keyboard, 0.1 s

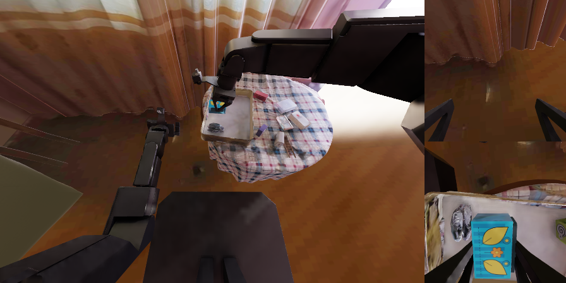R 24 324 346, -21 98 2, 7 -1 100, 42. L -237 500 398, -8 51 86, 99 14 1, 99. Base. Camera 418, 0 87 50, 100 0 0

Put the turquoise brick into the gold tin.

R> d1 f12 e1 x12
